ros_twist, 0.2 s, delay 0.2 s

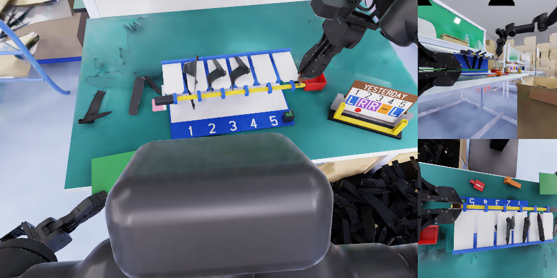R 527 -300 192, -4 34 -94, 100 8 -1, 12. L 265 270 39, 62 -79 -1, -2 0 -100, 4. Camera 5 4 775, 50 -4 -87, -7 -100 0

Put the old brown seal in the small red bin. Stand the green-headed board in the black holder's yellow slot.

right_twist: {linear: {x: 0.063, y: -0.096, z: -0.034}, angular: {x: -0.17, y: -0.32, z: 0.02}}
right_gripper: {position: 0.000}
left_twist: {linear: {x: 0.010, y: -0.033, z: 0.044}, angular: {x: -0.23, y: 0.35, z: 0.16}}
left_gripper: {position: 0.000}
